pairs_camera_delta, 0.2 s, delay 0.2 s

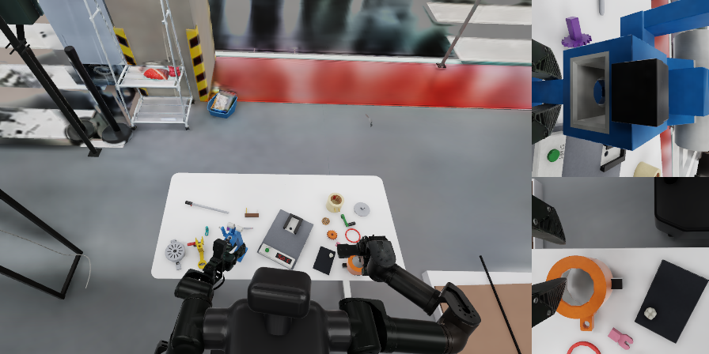R 418 389 1290, 9 57 81, 1 -82 58, 42. L -116 309 1370, 42 -30 86, 90 28 -34, 24. Camera 1399, 2 -56 -83

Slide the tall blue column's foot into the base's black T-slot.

R: rotation rx=+0.1 ry=+0.0 rz=+0.0 grip=-1 | L: position x=+63 y=-29 z=-3 rotation rx=-0.1 ry=+1.1 rz=+1.2 grip=-24
